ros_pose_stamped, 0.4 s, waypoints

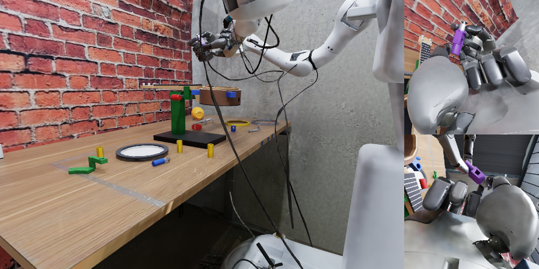R 547 18 422, -53 84 7, -67 -47 57, 11, tips -59 -153 225, -59 -173 225, -30 -140 134, -6 -137 139, 10 -146 127. L 520 18 378, 98 7 18, 8 -100 -5, 15, tips -56 158 215, -55 182 216, -28 153 120, -7 157 116, 12 161 110. Camera 28 820 242, 52 -83 -22, -85 -53 0
right_pose: {position: {x: 0.5467, y: 0.0177, z: 0.4218}, orientation: {x: -0.472, y: 0.494, z: 0.716, w: 0.146}}
right_gripper: {position: 0.0109}
right_thumb: {thumb_x: -0.0585, thumb_y: -0.1530, thumb_z: 0.2250}
right_index: {index_x: -0.0586, index_y: -0.1731, index_z: 0.2255}
right_middle: {middle_x: -0.0296, middle_y: -0.1397, middle_z: 0.1344}
right_ring: {ring_x: -0.0060, ring_y: -0.1370, ring_z: 0.1394}
right_little: {little_x: 0.0096, little_y: -0.1465, little_z: 0.1271}
left_pose: {position: {x: 0.5198, y: 0.0184, z: 0.3784}, orientation: {x: -0.642, y: -0.008, z: -0.765, w: 0.046}}
left_gripper: {position: 0.0147}
left_thumb: {thumb_x: -0.0559, thumb_y: 0.1579, thumb_z: 0.2154}
left_index: {index_x: -0.0549, index_y: 0.1818, index_z: 0.2163}
left_middle: {middle_x: -0.0280, middle_y: 0.1533, middle_z: 0.1197}
left_ring: {ring_x: -0.0075, ring_y: 0.1571, ring_z: 0.1163}
left_little: {little_x: 0.0119, little_y: 0.1612, little_z: 0.1100}

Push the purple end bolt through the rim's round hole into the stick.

right_pose: {position: {x: 0.5468, y: 0.0177, z: 0.4216}, orientation: {x: -0.473, y: 0.494, z: 0.715, w: 0.146}}
right_gripper: {position: 0.0342}
right_thumb: {thumb_x: -0.0656, thumb_y: -0.1425, thumb_z: 0.2288}
right_index: {index_x: -0.0611, index_y: -0.1804, index_z: 0.2278}
right_middle: {middle_x: -0.0296, middle_y: -0.1398, middle_z: 0.1342}
left_gripper: {position: 0.0000}
left_ring: {ring_x: -0.0075, ring_y: 0.1570, ring_z: 0.1163}
